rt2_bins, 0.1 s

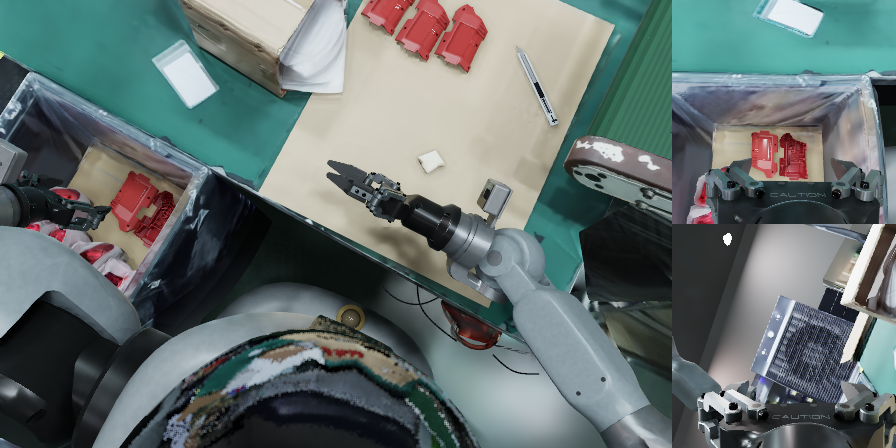R 299 118 195, 0 98 19, 38 18 -91, 100. L 127 452 81, 34 -2 -94, -6 -100 0, 88. Camera 112 18 993, 15 7 -99, 42 -91 0

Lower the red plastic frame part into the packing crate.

1 128 128 128 128 128 128 0 128 128 128 128 128 128 33
